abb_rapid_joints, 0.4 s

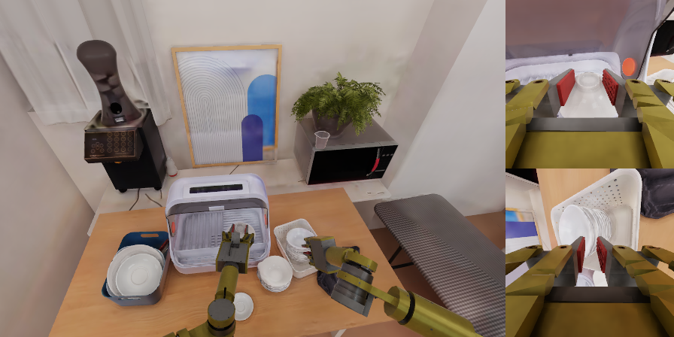R joints -82 82 -153 103 -17 -77 -36, 509 -190 134, 56 11 -82, -80 -17 -58, 17. L joints -88 -110 145 -59 86 53 -92, 576 45 159, 92 -7 -39, -8 -100 0, 42. Torso joints 375. Base. Camera 58 0 898, 76 0 -65, 0 -100 0
T_ROB_R: MoveAbsJ [-82.2,81.7,-153.0,102.8,-17.4,-77.5,-36.3], vmax, fine, tool0;
T_ROB_R: g_MoveTo 17.2;
T_ROB_L: MoveAbsJ [-88.0,-110.0,144.6,-59.0,86.4,52.5,-92.1], vmax, fine, tool0;
T_ROB_L: g_MoveTo 42.4;
Set_torso [375.0];
Set_base [0.0,0.0,0.0];

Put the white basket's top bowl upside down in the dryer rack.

T_ROB_R: MoveAbsJ [-84.3,84.9,-148.8,99.7,-19.3,-74.6,-40.1], vmax, fine, tool0;
T_ROB_R: g_MoveTo 18.6;
T_ROB_L: MoveAbsJ [-100.4,-113.8,145.9,-35.0,87.9,51.4,-110.5], vmax, fine, tool0;
T_ROB_L: g_MoveTo 34.9;
